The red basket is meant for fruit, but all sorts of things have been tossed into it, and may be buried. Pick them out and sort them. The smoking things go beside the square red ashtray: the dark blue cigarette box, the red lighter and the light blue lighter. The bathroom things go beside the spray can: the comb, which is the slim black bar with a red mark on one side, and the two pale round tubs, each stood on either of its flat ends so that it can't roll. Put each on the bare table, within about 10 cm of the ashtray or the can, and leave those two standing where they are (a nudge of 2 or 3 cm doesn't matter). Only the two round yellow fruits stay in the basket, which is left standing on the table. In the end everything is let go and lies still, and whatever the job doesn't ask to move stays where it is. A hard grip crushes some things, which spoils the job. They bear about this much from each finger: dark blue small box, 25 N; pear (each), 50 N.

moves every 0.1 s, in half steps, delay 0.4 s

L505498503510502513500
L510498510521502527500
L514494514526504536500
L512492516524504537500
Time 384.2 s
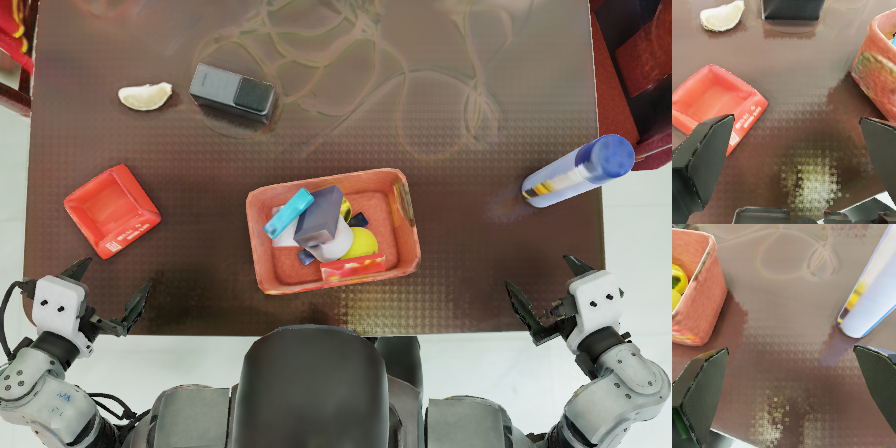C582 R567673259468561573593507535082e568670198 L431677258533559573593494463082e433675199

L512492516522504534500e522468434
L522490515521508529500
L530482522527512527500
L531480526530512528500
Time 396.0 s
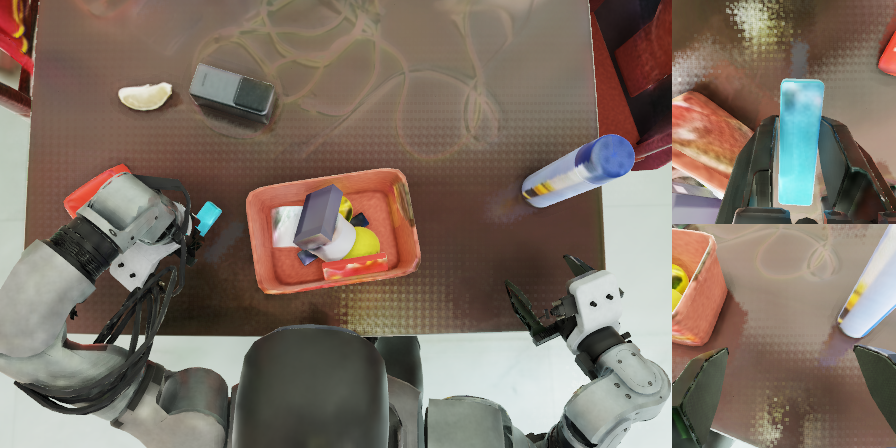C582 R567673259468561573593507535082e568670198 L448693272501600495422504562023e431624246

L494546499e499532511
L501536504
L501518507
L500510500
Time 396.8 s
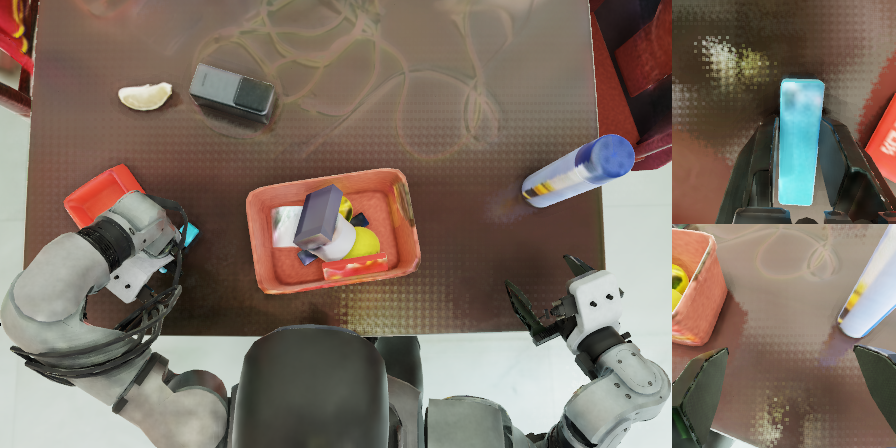C582 R567673259468561573593507535082e568670198 L437713268486599490421495561023e430634250

L501504494
L499504496
L499502496
L499502496
L499502496
L499502496
L499502496
L499502496
L499502496
L498502497
L498502497
L499502496497500500518
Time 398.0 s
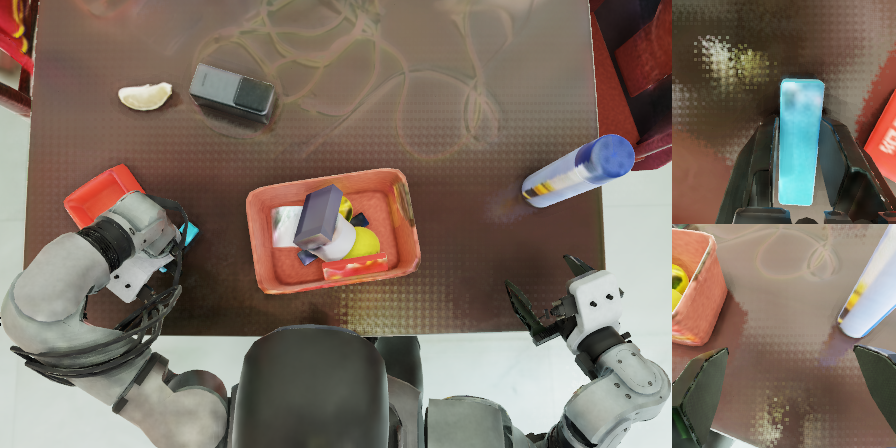C582 R567673259468561573593507535082e568670198 L437713268486599491421494562023e430634250

L499502496497500500518
L501502494497500500515
L505502491
L507480489495498497500
L508456488495498497500
L512446496503480495500
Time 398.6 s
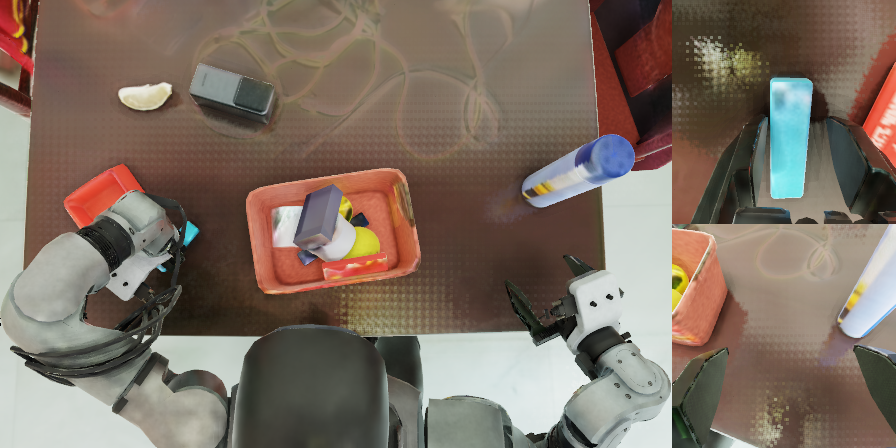C582 R567673259468561573593507535082e568670198 L435712269483598493422491562038e430634250

L516454498508462491500
L528460503514448489500
L536460513517444489500
L548456515519442485507
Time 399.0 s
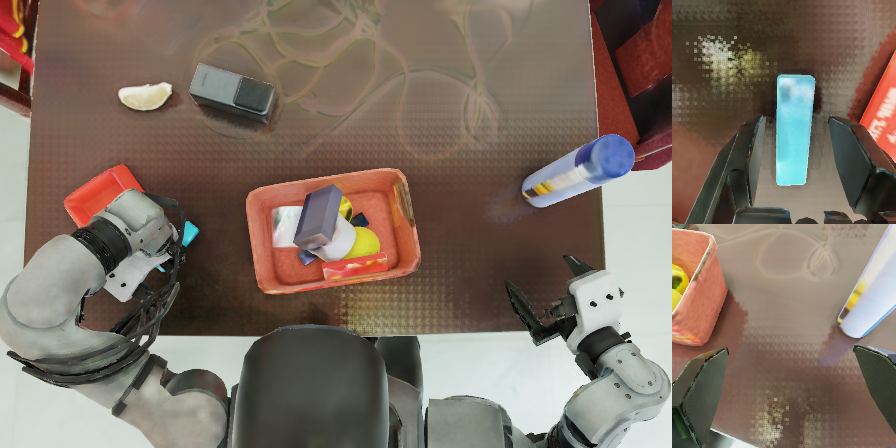C582 R567673259468561573593507535082e568670198 L436708268485598492421493561041e429632249

L551454516516440482506
L571444518512440473512
L585438520508442465509e491500482
L604430522494452454515e504498505
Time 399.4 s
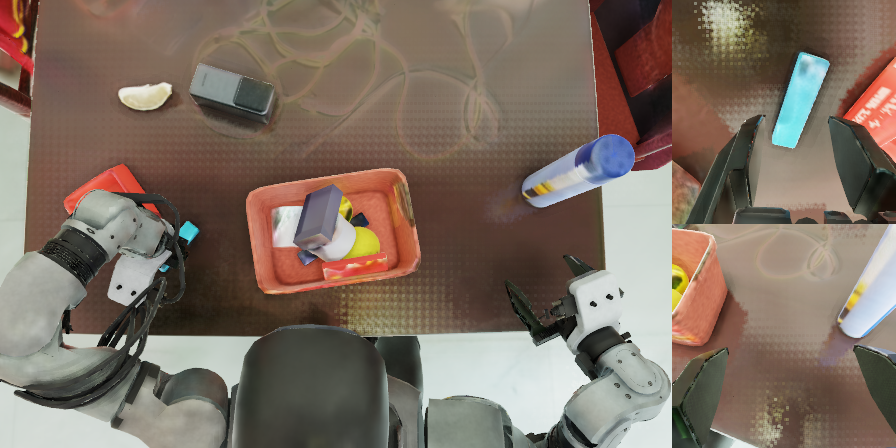C582 R567673259468561573593507535082e568670198 L440701270491600498406492534042e426629243

L621422527482466442511
L626420530471484438514
L621424524462494436509
L603434518463502440505
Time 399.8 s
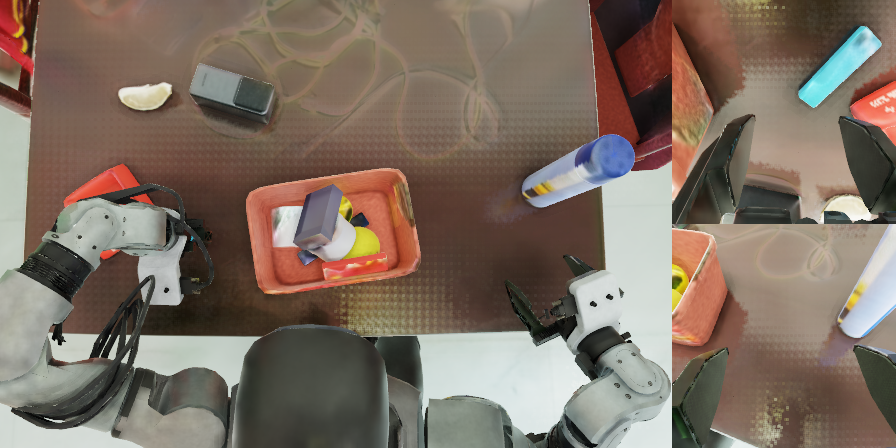C582 R567673259468561573593507535082e568670198 L450692273505600504400505499057e426628240

L586438518466504445500
L565448515474504454500
L554452516480502462500e525534534
L538460516488500469500e509532518
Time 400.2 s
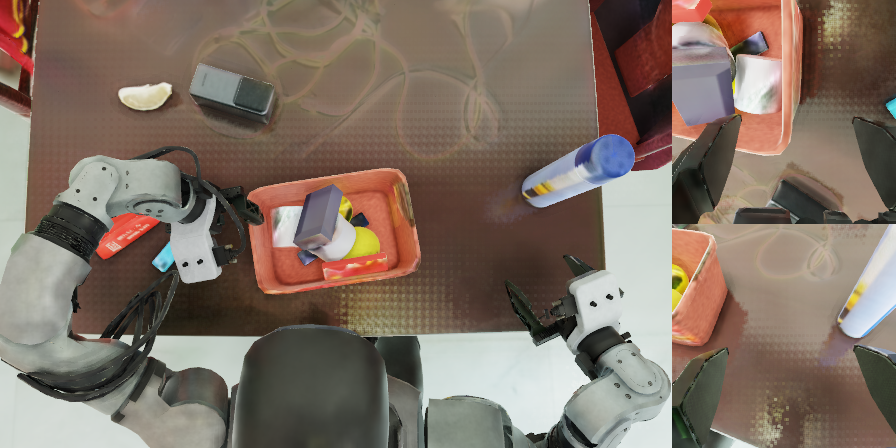C582 R567673259468561573593507535082e568670198 L470682277535592486407533485073e431627249

L537462514495498471500
L524466514502500480500
L512478508503500488500
L509482508504500492500
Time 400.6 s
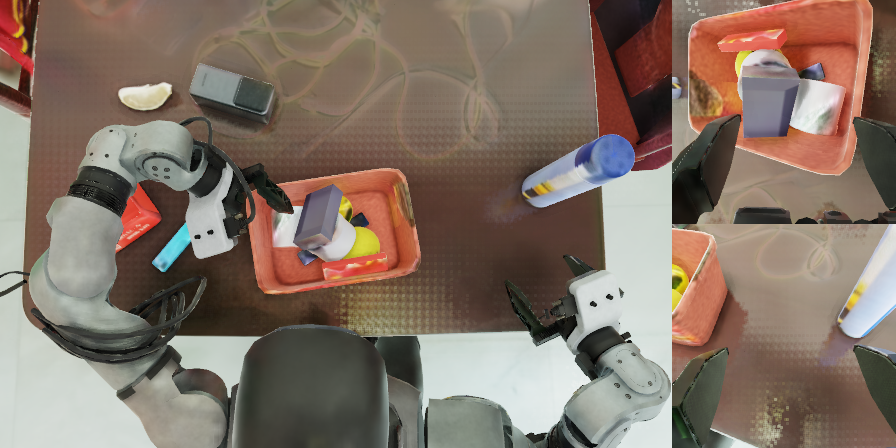C582 R567673259468561573593507535082e568670198 L480677278554578468416549479073e438631258

L508486507503500495500
L507486505503500495500
L507486505503498495500
L507488505505498496500
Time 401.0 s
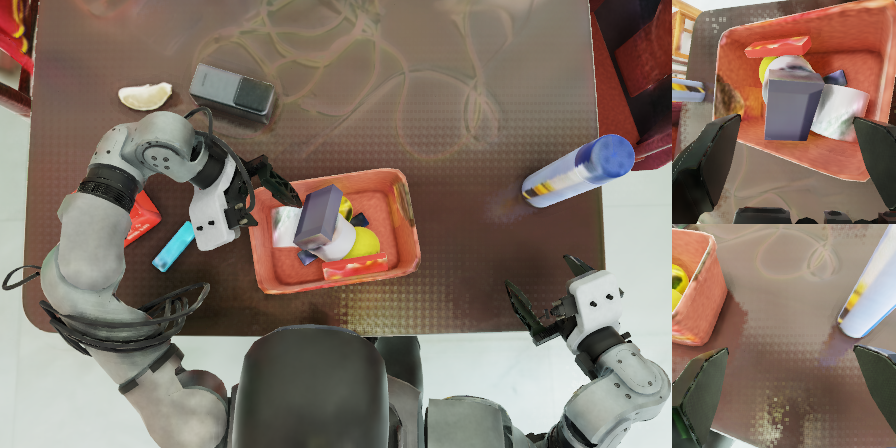C582 R567673259468561573593507535082e568670198 L482674279560572466420555477073e439634259

L505492503
hold
hold
hold
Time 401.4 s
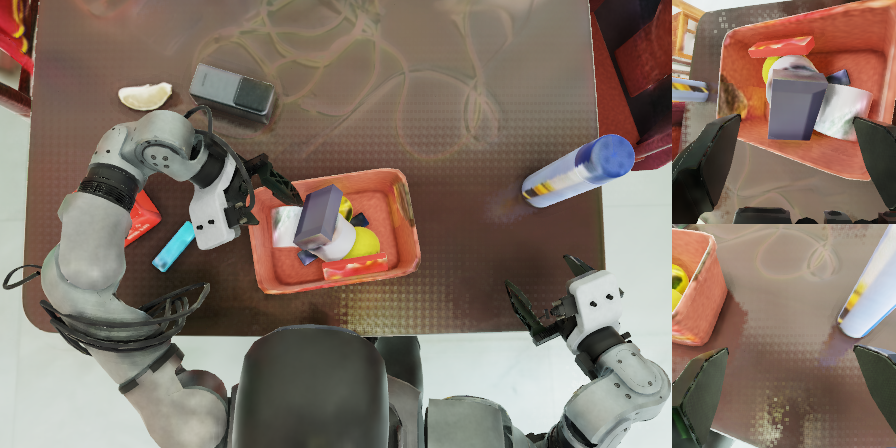C582 R567673259468561573593507535082e568670198 L483673280561572467421557477073e439634259

L511522494498506497500
L521544488493512495500
L529560485492516493500
L530560486494516492500
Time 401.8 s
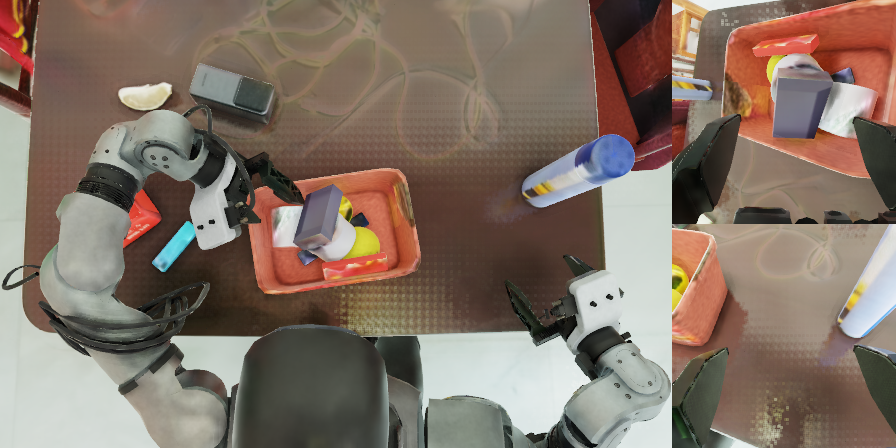C582 R567673259468561573593507535082e568670198 L483673280562572468421558478073e439634259

L529550485498510494500e509552508
L530538484e496538498
L527526486
L527522486
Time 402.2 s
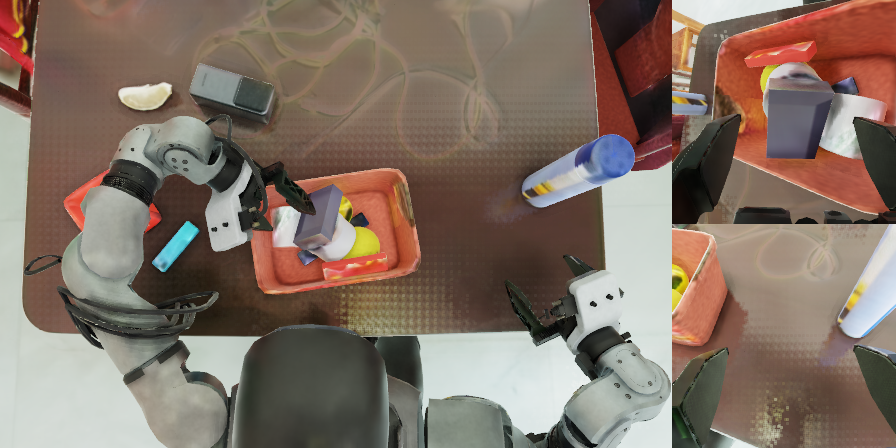C582 R567673259468561573593507535082e568670198 L488681277561568460422559480073e442640262

L520522487
L517520486
L511514491
L505506493
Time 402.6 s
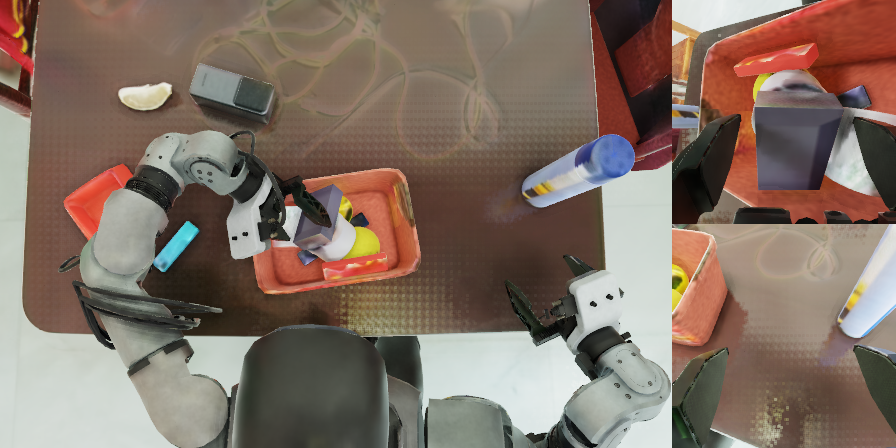C582 R567673259468561573593507535082e568670198 L493688274562566458422561482073e443646262

L502502496
L502502496
hold
hold
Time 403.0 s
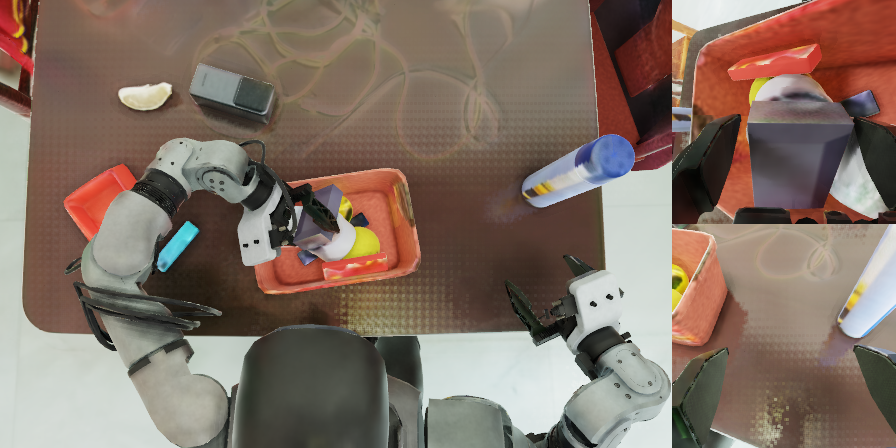C582 R567673259468561573593507535082e568670198 L495691273561567458422560482073e443647262

hold
hold
hold
L499500498500500500494
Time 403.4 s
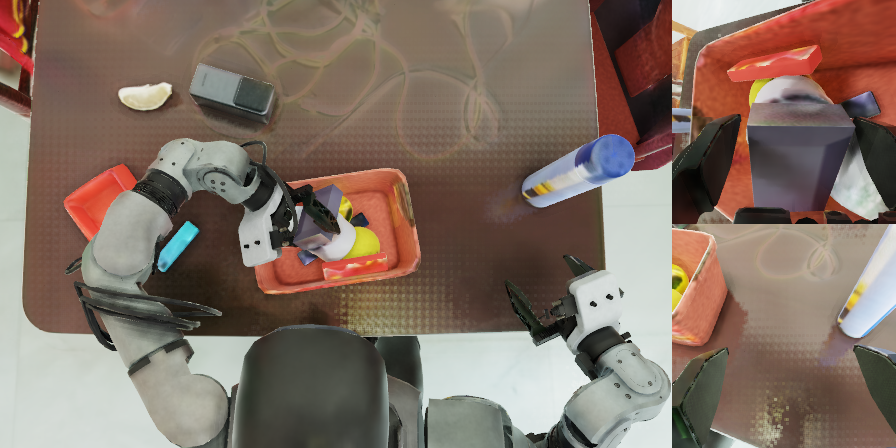C582 R567673259468561573593507535082e568670198 L495691273561567458422560483073e443647262

L499498498500500500494
L499498498500500500487
L500498500500500500487
L498500501500500500487
L497502500500500503487
L497502500500500503487
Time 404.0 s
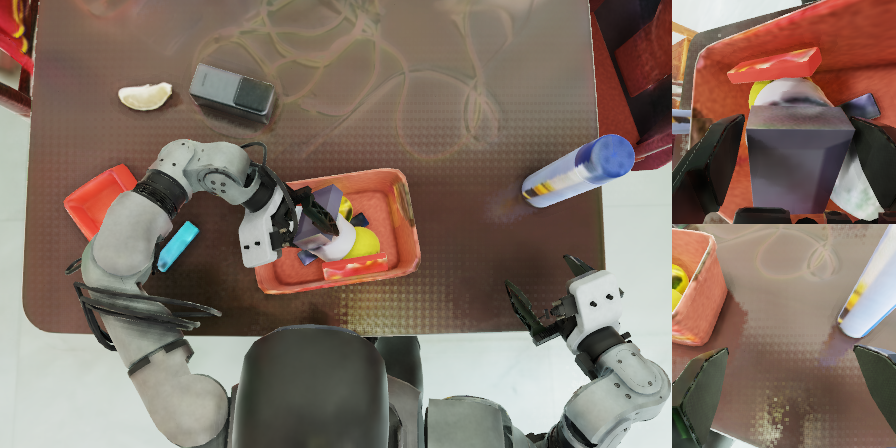C582 R567673259468561573593507535082e568670198 L496691272561567458422561483066e443648262

L499502498500500503494
L498490501500500500494
L498476501500500500494
L500458500500500500504
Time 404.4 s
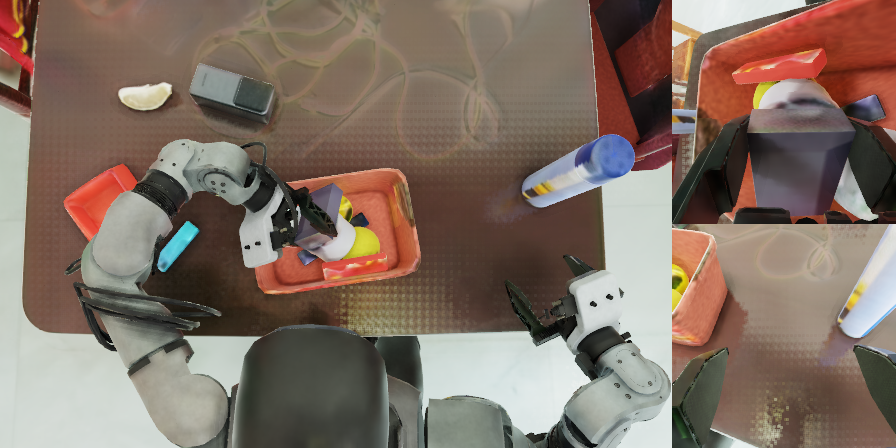C582 R567673259468561573593507535082e568670198 L496690272563566458423562482056e442648262

L504444499
L506430498497498500500e487468490
L506420498497498502500e487464490
L509420498498500497500
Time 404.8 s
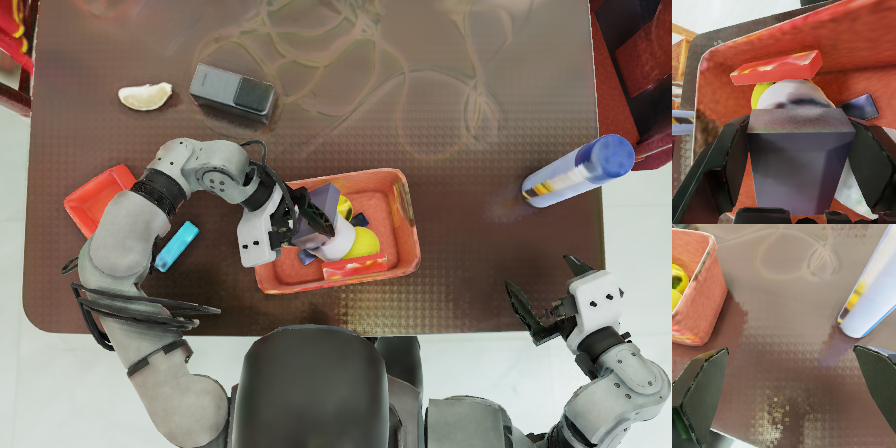C582 R567673259468561573593507535082e568670198 L495688272560568458421560483056e442646262

L510426497498500491500
L508456497497500490500
L509476498499500493500
L509490498
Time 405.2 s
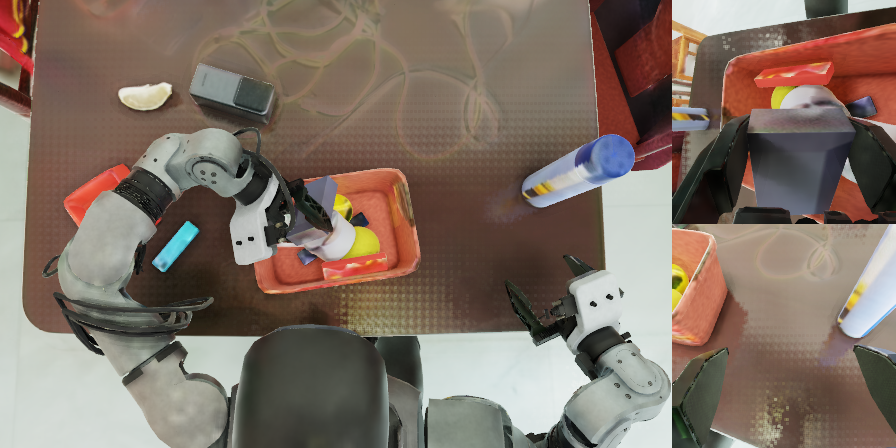C582 R567673259468561573593507535082e568670198 L494677273559570458420557483056e440640261

L507492499
L507492499
L506492501
L507492499
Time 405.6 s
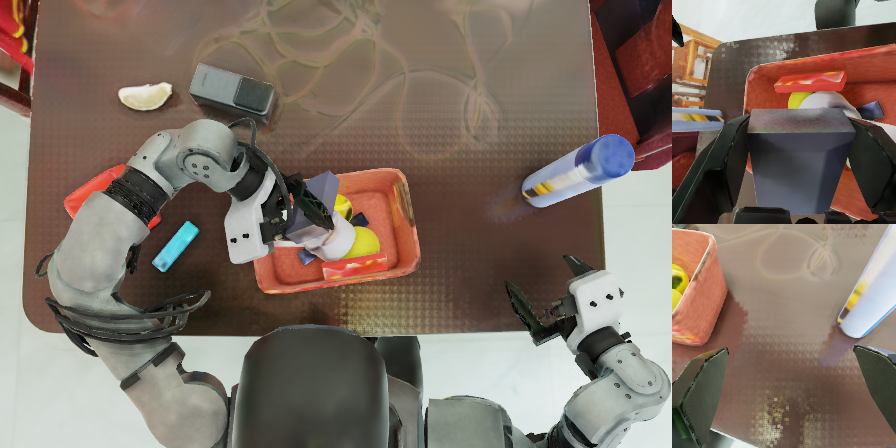C582 R567673259468561573593507535082e568670198 L495671273560568458421559482056e439637260

L504496499
hold
hold
hold
